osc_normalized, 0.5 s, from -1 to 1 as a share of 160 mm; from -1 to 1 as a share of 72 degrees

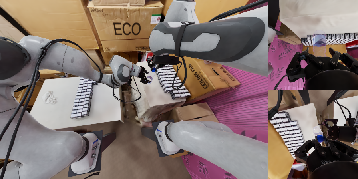R 428 -225 483, 0 0 -100, 16 99 0, 31. L 429 -218 378, -5 -83 -56, 100 -7 0, 87. Camera 72 2 904, 43 -12 -89, -13 -99 7

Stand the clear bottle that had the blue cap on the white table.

[0.000, 0.000, 0.000, 0.000, 0.000, 0.000, 0.99, 0.001, -0.045, -0.005, -0.005, 0.000, 0.009, -0.09]
